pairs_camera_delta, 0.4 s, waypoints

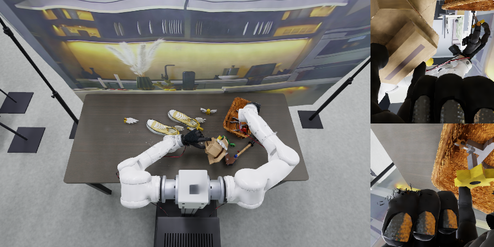R 427 -69 1396, -18 38 91, -69 61 -40, 37, tips -5 -132 205, 1 -175 197, 2 -128 109, 15 -127 98, 24 -125 89. L 137 119 1265, 81 57 16, 59 -76 -28, 40, tips -22 133 195, -12 179 190, -18 123 105, -6 123 92, 0 126 80. Camera 1347, 2 -47 -88

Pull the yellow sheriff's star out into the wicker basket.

R: position x=+7 y=+8 z=+51 rotation rx=-2.2 ry=+4.0 rz=-4.7 grip=-37 thumb thumb_x=-1 thumb_y=+0 thumb_z=+0 index index_x=+0 index_y=-1 index_z=+0 little little_x=+0 little_y=+0 little_z=+0 | L: position x=+4 y=+14 z=+6 rotation rx=+10.2 ry=-0.2 rz=+6.0 grip=-40 thumb thumb_x=+0 thumb_y=+0 thumb_z=+0 index index_x=+0 index_y=+1 index_z=+0 little little_x=+0 little_y=+0 little_z=+0
